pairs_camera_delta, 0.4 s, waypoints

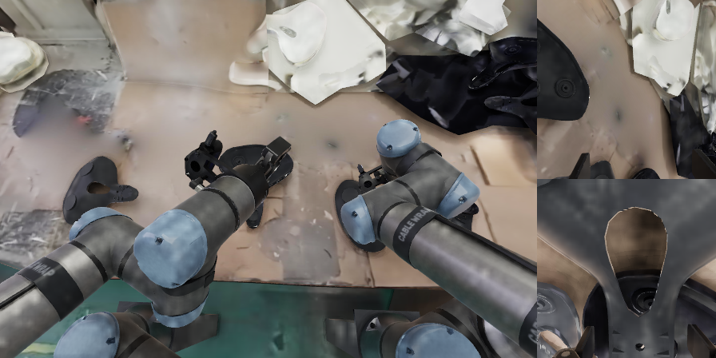R 382 55 738, 45 43 78, -17 -82 55, 80. L 15 -35 544, 42 -38 83, 47 -69 -55, 86. Camera 753, -3 -45 -89

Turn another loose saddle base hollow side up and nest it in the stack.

R: position x=+1 y=+1 z=+2 rotation rx=-0.1 ry=+0.0 rz=+0.0 grip=-4 | L: position x=+0 y=+0 z=+0 grip=-1
